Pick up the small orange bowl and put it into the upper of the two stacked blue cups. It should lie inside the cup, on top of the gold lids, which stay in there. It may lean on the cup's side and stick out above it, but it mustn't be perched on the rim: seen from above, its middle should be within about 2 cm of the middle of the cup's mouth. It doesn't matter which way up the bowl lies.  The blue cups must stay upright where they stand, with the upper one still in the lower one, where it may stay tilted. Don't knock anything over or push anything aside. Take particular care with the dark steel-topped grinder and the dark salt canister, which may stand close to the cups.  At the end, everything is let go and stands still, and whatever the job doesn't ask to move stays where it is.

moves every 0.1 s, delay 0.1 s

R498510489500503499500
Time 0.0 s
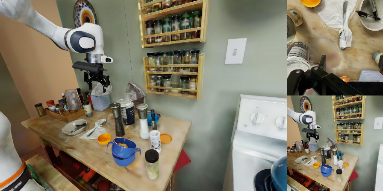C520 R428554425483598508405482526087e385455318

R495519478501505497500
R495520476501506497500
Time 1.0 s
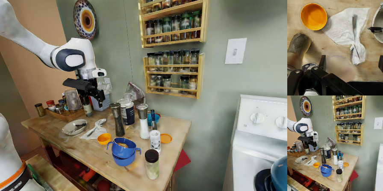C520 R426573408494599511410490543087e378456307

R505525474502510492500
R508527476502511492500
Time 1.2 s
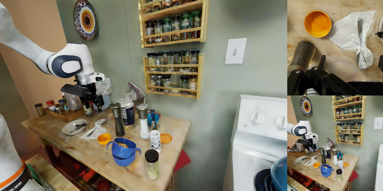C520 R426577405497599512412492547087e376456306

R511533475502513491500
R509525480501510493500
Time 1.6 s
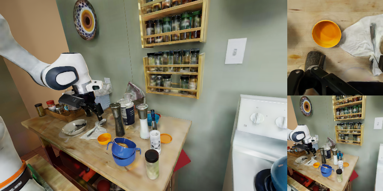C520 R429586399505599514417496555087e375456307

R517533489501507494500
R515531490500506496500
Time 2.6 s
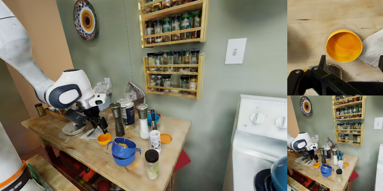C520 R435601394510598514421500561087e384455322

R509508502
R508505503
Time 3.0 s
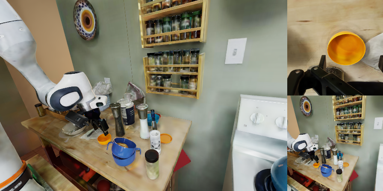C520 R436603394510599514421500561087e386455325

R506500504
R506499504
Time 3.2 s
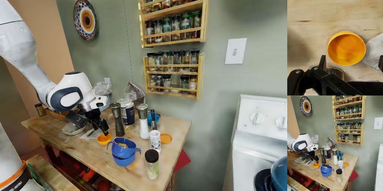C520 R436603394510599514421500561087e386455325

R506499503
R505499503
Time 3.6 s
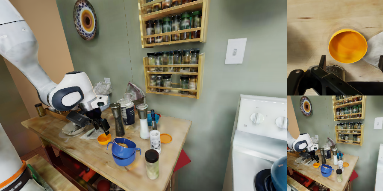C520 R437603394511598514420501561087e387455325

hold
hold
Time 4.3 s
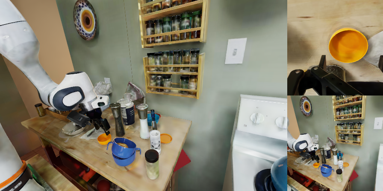C520 R437603395511598514421500561087e387455326

R500519498
R499520497
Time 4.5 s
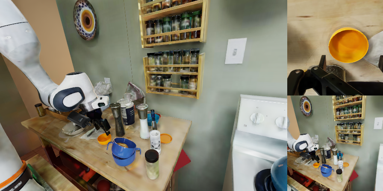C520 R438605395512598514421500561087e389456328

R499518497
R499515499
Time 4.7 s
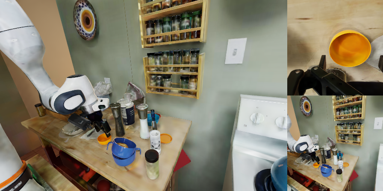C520 R438608394511598514421500561087e391456331

R499513500
R499512501
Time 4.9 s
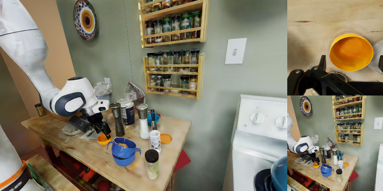C520 R437610394511598514421501561087e393457333

R499511501
R500509501
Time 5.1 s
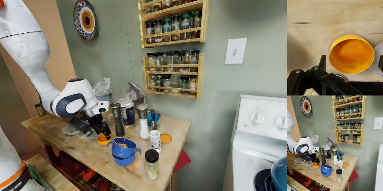C520 R437611394511598514421501561087e395457335

R500506501
R500504501
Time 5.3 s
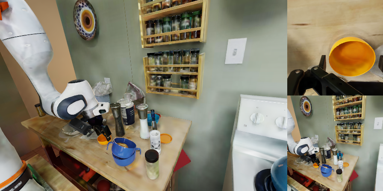C520 R437612394511598514421500561087e396457336

R500502502
hold
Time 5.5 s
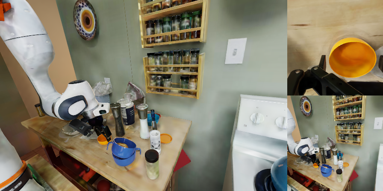C520 R437613394511598514421500561087e397458336

hold
hold
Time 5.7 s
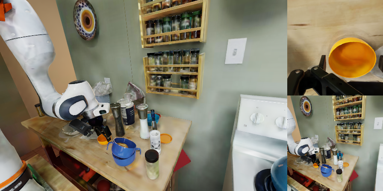C520 R437613394511598514421500561087e397458336

hold
hold
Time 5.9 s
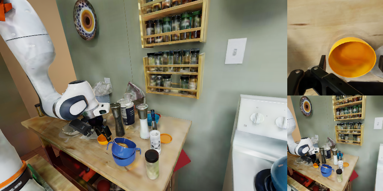C520 R437613394511598514421500561087e397458336

hold
hold
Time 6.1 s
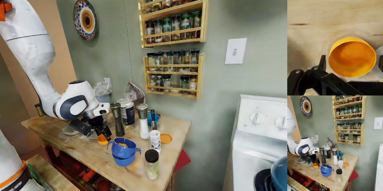C520 R437613394511598514421500561087e397458336

hold
R499500500500500500460
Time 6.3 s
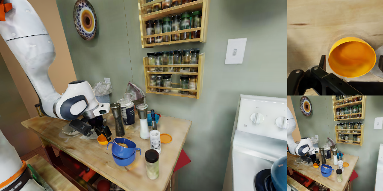C520 R437613394511598514421500561087e397458336

R500500500500500500460
R500500500500500500460
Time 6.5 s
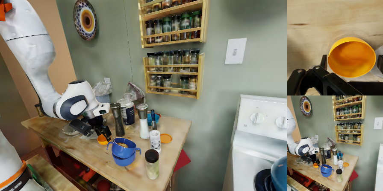C520 R437613394511598514421500561074e397458336

R500500499500500500460
R501488498500500500460
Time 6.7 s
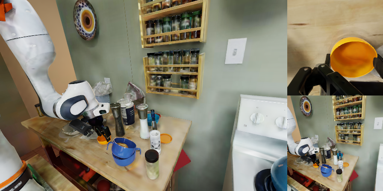C520 R437613394511598514421500561072e397458336

R502476496500500500460
R506459488498501502460
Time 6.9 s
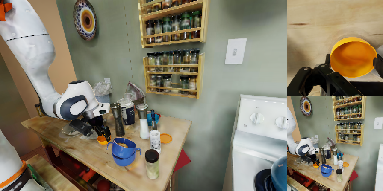C520 R438612394511598514422500562072e396457335

R508444481496502504490
R514435472494504507490
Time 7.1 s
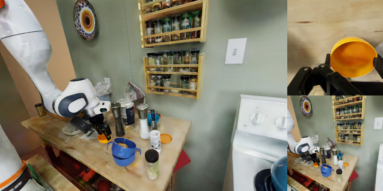C520 R440607393510599511423501563072e392456330

R517433466493505509490
R522438461492507512490
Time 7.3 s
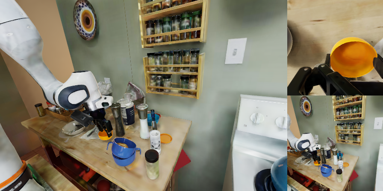C520 R444598388508600506425502566072e386455321

R526445459491508513490
R528458462491507513490
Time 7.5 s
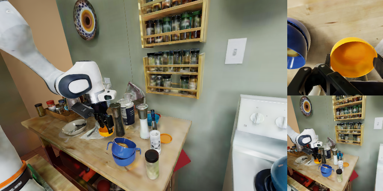C520 R448590382503600500429502570072e381455315

R530468467492506513490
R527478473492504511490
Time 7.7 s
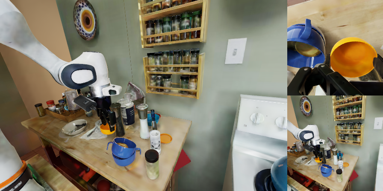C520 R452585378499600497432501573072e380455313

R529486476493503510490
R530492480493501510490
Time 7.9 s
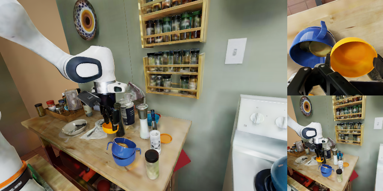C520 R458581372494600493435501576072e381455313

R528496483494501509490
R524498487495500508490
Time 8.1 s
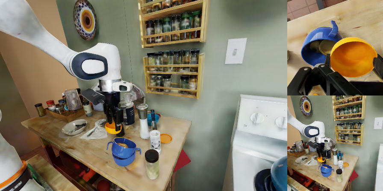C520 R463580369490599490437501578072e384455316

R519501490497498506490
R515502492498497505490
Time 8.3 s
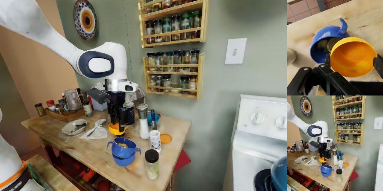C520 R467580367488599489438502579072e387455318

R511501494499497505490
R509500494499497504490
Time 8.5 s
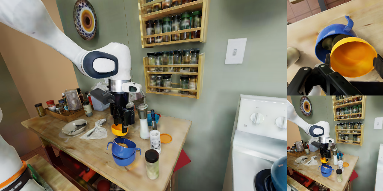C520 R469581366488598488438502579072e390455320

R507499495500497504490
R506499495500497504490
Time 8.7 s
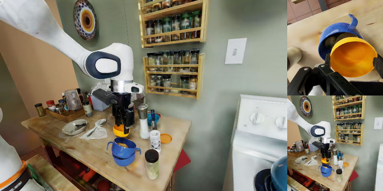C520 R471582366487598487439502579072e391455320

R505499495500497504490
R505499496500497503490
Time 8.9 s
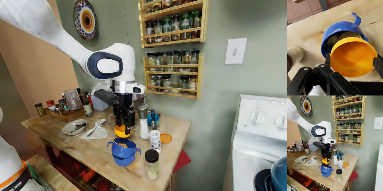C520 R472582365487598487439502579072e392455321

R503499497500496503490
R500499499500496503490
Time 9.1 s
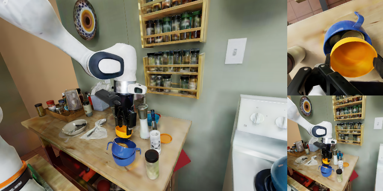C520 R473582364487598487439502579072e393455322

R498498500501496503490
R497498500501497503490
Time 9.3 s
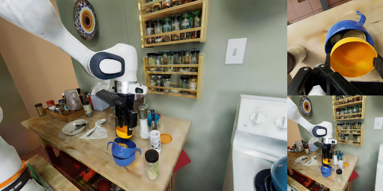C520 R473582364487598487438502579072e393455322

R497497500501497503490
R497497500501497503490
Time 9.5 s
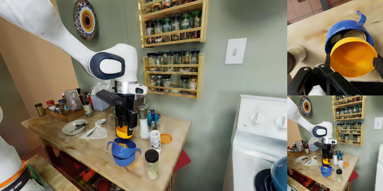C520 R474582364487598487438502578072e393455322

R497497501501497503490
R497498502
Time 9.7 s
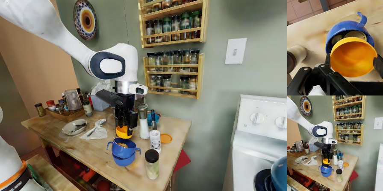C520 R474582363486598486437502577072e393455322

R497499503
R497500504
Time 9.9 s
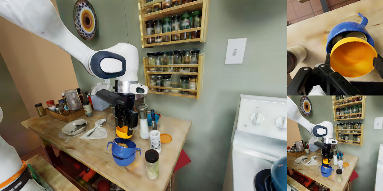C520 R473581363485598486436501577072e393455322

R497500504
R498501504
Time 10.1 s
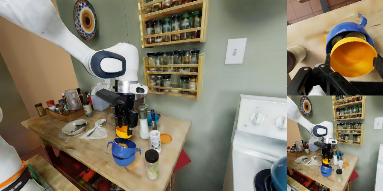C520 R473581364485598486436501576072e393455322

R499500502
hold
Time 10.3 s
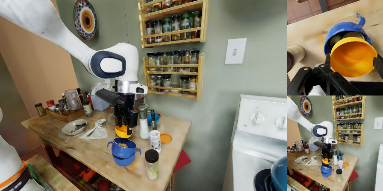C520 R473581364484598487436500577072e393455322

hold
hold
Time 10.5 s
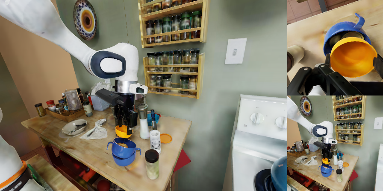C520 R473582364484598487436500577072e394455322

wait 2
R500511501498500498490
R499520501497500497490
R499522501497500497490
R500525501497501496490
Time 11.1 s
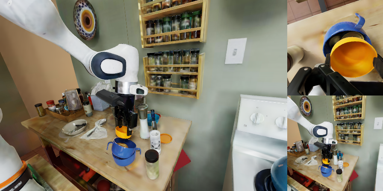C520 R472584364484598486435500576072e395456323

R500525500497501496490
R500523499497501496490
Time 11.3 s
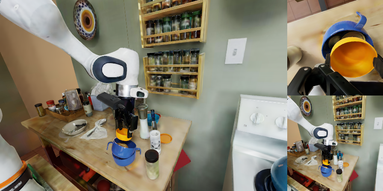C520 R473587365484598486435501576072e397456325

R500520499497501496490
R500515499497501495490
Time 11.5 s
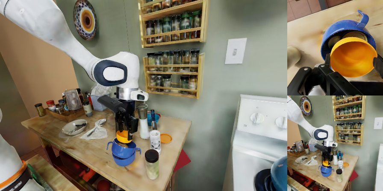C520 R472590365484598485435501576072e398456326

R500512499498501495490
R500511498498501495490
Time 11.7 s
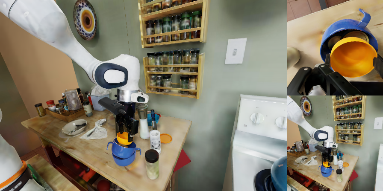C520 R473592365484598485436502576072e399457327

R499512497498501496490
R499513497498501496490
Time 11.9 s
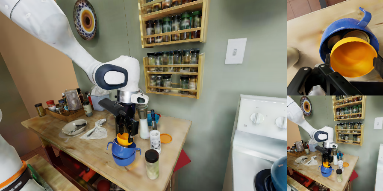C520 R473593365484598485436502577072e400457328

R500512497498501496490
R500509498498501496490
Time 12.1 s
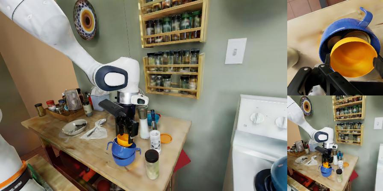C520 R473594365484598484436502577072e400457328

R500506498499501496490
R500504498499501496490
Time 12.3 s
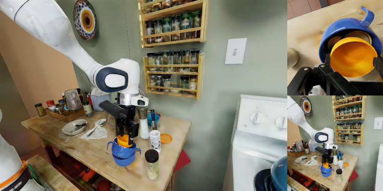C520 R473595365484598484436502577072e401457329

R499503498499501496490
R499503498499501496490
